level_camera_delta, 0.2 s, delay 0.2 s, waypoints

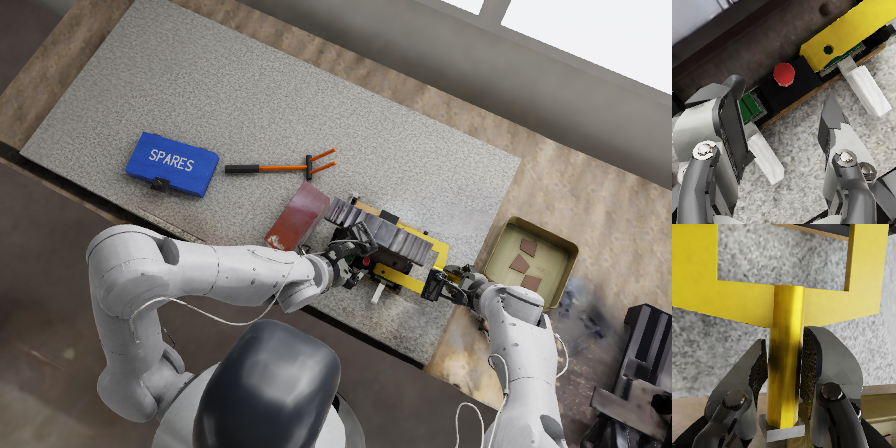R 267 1213 243, -36 80 48, 33 -37 87, 21. L 46 1160 264, 55 77 33, 51 0 -86, 43. Camera 1262, 0 96 29, 100 0 0

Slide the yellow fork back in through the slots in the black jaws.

R490504502501500503479 L500500500500500500499
